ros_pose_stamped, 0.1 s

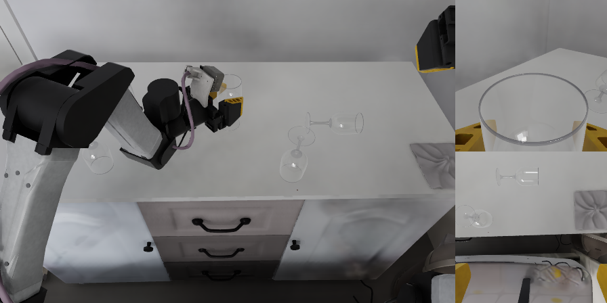R 272 -330 347, 45 0 -89, -3 -100 -2, 94. L 484 -27 115, 63 -78 -4, -78 -63 2, 56. Camera -80 -5 602, 63 -2 -78, -2 -100 1
right_pose: {position: {x: 0.2716, y: -0.3305, z: 0.3475}, orientation: {x: -0.973, y: 0.017, z: -0.232, w: 0.006}}
right_gripper: {position: 0.0940}
left_pose: {position: {x: 0.4837, y: -0.0265, z: 0.1147}, orientation: {x: 0.652, y: -0.306, z: 0.623, w: 0.305}}
left_gripper: {position: 0.0565}

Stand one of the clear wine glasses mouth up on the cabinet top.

right_pose: {position: {x: 0.2716, y: -0.3305, z: 0.3476}, orientation: {x: -0.972, y: 0.017, z: -0.232, w: 0.006}}
left_pose: {position: {x: 0.4899, y: -0.0188, z: 0.1086}, orientation: {x: 0.647, y: -0.299, z: 0.634, w: 0.301}}
left_gripper: {position: 0.0515}
